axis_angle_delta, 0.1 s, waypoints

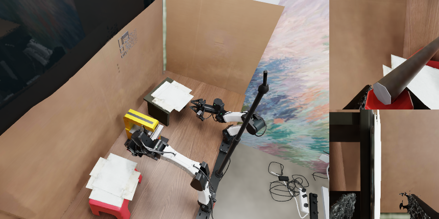R 325 -306 232, 99 14 1, -1 1 100, 54. L 514 219 335, 76 -2 -64, -64 1 -77, 29. Camera 106 617 1367, 26 -55 -79, -90 -43 0

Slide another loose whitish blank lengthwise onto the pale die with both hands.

right position: 2.9 -0.2 -0.9; rotation: 0.19 0.49 -0.85 1.1; gripper: 5.2
left position: 0.0 0.0 0.0; rotation: 0.31 -0.24 -0.92 0.2; gripper: 2.8
